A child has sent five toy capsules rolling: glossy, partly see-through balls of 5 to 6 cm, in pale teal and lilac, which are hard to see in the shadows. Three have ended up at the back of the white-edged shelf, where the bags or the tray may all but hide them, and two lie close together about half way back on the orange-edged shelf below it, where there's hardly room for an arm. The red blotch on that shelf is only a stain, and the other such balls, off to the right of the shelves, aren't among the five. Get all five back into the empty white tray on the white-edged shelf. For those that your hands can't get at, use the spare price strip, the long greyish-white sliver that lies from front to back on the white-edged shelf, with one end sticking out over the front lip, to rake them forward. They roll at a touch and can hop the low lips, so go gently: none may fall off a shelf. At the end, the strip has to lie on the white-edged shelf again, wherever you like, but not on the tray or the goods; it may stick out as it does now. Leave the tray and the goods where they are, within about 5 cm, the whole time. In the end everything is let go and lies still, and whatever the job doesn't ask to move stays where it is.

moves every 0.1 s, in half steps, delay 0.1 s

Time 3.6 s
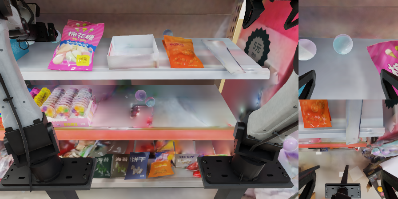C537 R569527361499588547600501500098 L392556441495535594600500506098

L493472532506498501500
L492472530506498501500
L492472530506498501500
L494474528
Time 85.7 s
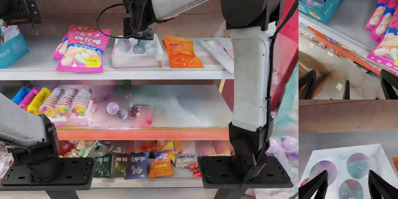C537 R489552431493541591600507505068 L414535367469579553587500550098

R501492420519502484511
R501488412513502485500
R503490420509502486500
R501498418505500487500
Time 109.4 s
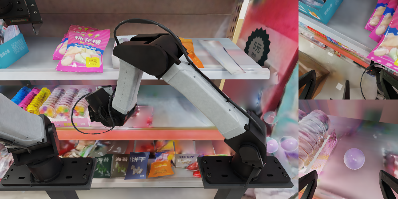C537 R455624401474546585596500529094 L414535367469579553587500550098

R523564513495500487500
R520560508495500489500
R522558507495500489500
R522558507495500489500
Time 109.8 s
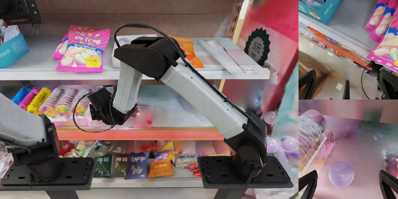C537 R454626405474546585596500529094 L414535367469579553587500550098

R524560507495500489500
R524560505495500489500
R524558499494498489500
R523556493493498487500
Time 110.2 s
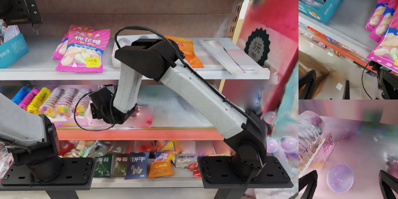C537 R454627408474545585596501529094 L414535367469579553587500550098

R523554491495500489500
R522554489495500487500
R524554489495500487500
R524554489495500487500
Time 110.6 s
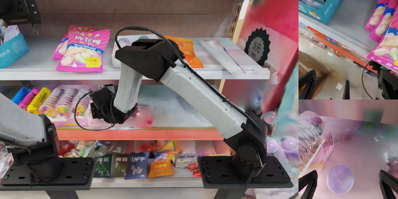C537 R454627408474546585596501529094 L414535367469579553587500550098

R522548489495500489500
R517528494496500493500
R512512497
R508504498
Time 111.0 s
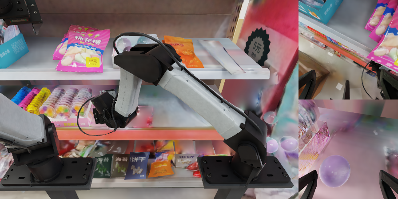C537 R456633407476548584596497529094 L414535367469579553587500550098

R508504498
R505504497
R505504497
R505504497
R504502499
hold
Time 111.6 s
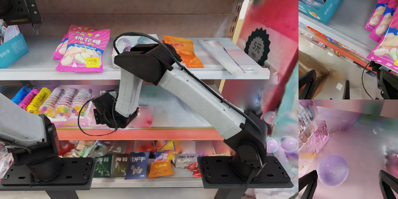C537 R457634407476549584596497529094 L414535367469579553587500550098

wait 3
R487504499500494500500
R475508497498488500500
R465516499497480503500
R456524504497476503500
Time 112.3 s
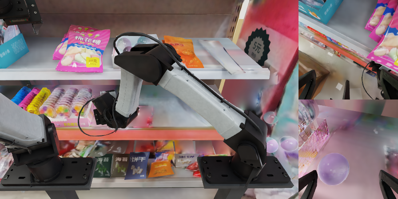C537 R456635406473550582594497533094 L414535367469579553587500550098

R452526515497472503500
R451524521499472504500
R455518526499472504500
R458518525499474504500
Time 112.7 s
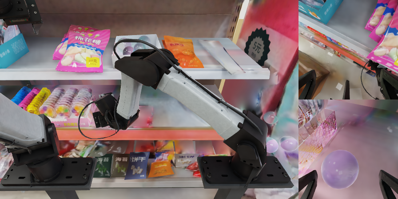C537 R452640409464552577590498543094 L414535367469579553587500550098

R462514523501478504500
R465510520501482504500
R472502510501486504495
R475496507503490503495
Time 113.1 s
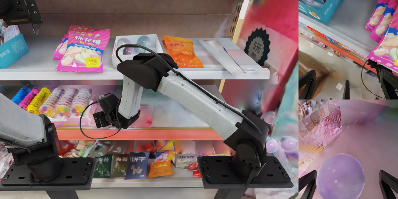C537 R450643411458553574586499551092 L414535367469579553587500550098

R479494505503494503490
R481494506503496503490
R481492506503496505490
R481492506503496505490
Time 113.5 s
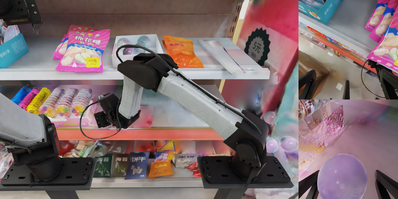C537 R449643411457552573585498552078 L414535367469579553587500550098

R487494505501498504490
R492498502500498502490
R496500501500500500490
R500502500500500500490
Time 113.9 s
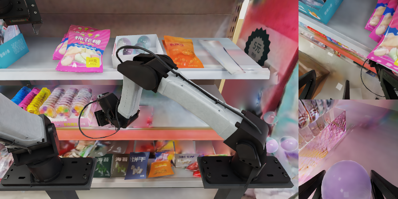C537 R448642412455551573585499553063 L414535367469579553587500550098

R500502500500500500490
R500502500500500500490
R500502500500500500495
R502502500500500500495
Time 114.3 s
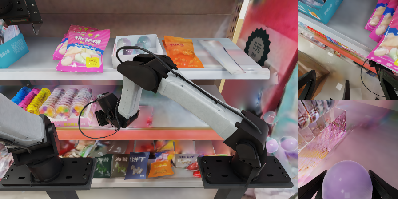C537 R448642412455551573585499553061 L414535367469579553587500550098

R496480482500502500495
R493460467502504500505
R497440441502508498500
R499422418503512495500
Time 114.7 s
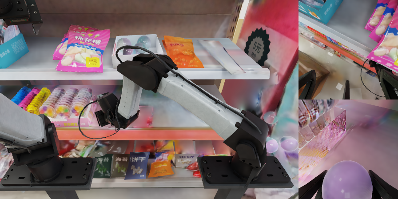C537 R449642409457552573585498552061 L414535367469579553587500550098

R496394407506516499500
R498368406511520504500
R509352412514524507500
R521350416516526507500
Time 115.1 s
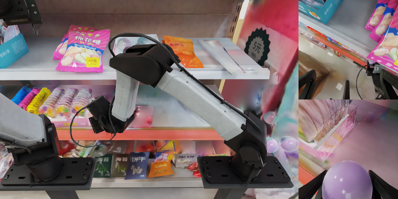C537 R448631391462554575586492550061 L414535367469579553587500550098

R531348426516528507500
R539346434516528509500
R542338448519526512500
R544332458519526514500
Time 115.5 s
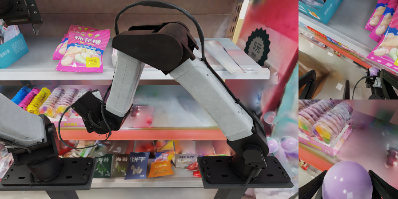C537 R451615380468552579589488543061 L414535367469579553587500550098

R548332465519526514500
R548332467522526516500
R549330473524526517500
R551330479526528517500
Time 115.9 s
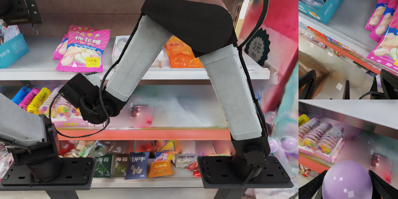C537 R456589373475544586593488533061 L414535367469579553587500550098

R560332493526532517500
R561328507527534519500
R541362509523528522500
R545360529524530524500
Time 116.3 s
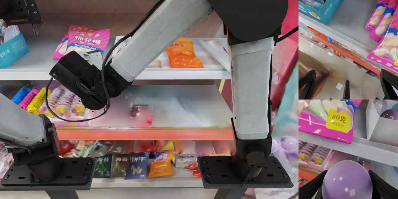C537 R463570373485535593597487521061 L414535367469579553587500550098

R561364546522536516500
R576358565522542516500
R561378554521534520500
R566384557520536518500
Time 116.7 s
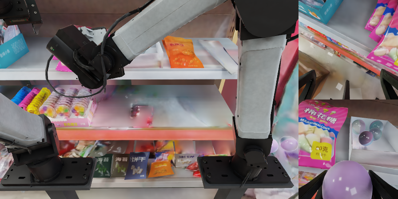C537 R470556382499528596599488505061 L414535367469579553587500550098

R564416560516536509500
R565430574514538509500
R562450577512538508500
R557474574507534503500
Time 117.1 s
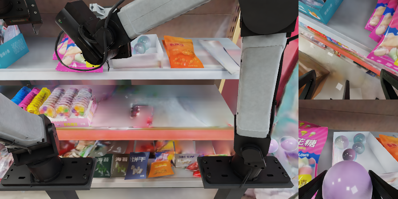C537 R478547393514524596599490488061 L414535367469579553587500550098

R555490574504532501500
R555490572502530502500
R541486548505522503500
R537490547499516504500
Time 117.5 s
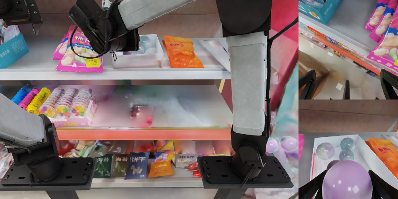C537 R485549404527526593596487475061 L414535367469579553587500550098

R540500551493514504500
R545508564486514503500
R544524560477506505500
R535528548471496506500
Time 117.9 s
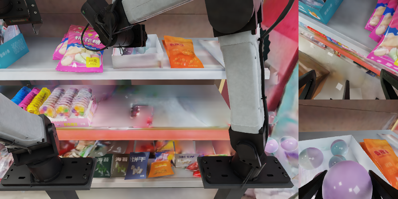C537 R492552415535533587593482469061 L414535367469579553587500550098

R520520528475492507500
R512518518475488507500
R508520510473484508500
R508510507479486507500
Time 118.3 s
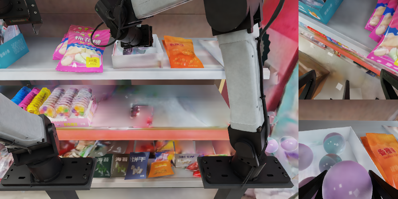C537 R496557419532546583595481474061 L414535367469579553587500550098

R509506502479486507500
R508504498481486506500
R505494497487488507500
R506490499489490506500
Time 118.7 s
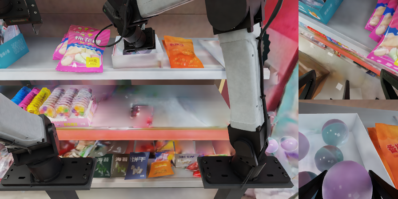C537 R497563420525557578597480483061 L414535367469579553587500550098

R507490494489490505500
R507490496487490505500
R508486498491492506500
R502480502497494507514
